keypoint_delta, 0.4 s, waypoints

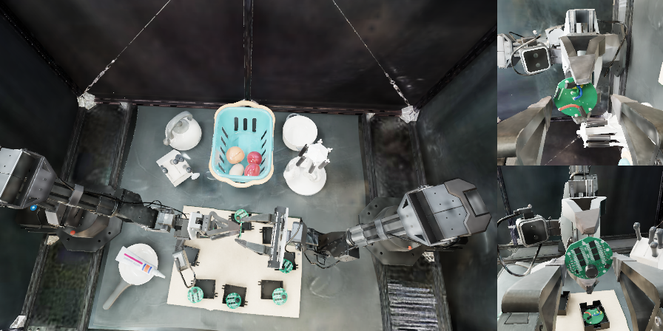R -11 749 104, -97 -16 15, 15 1 99, 43. L -25 750 106, 99 2 -14, -2 100 0, 57. Camera 959, 1 94 34, 100 -1 0

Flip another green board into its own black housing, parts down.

R500500501502500511499499488 L505497499502499500499490502
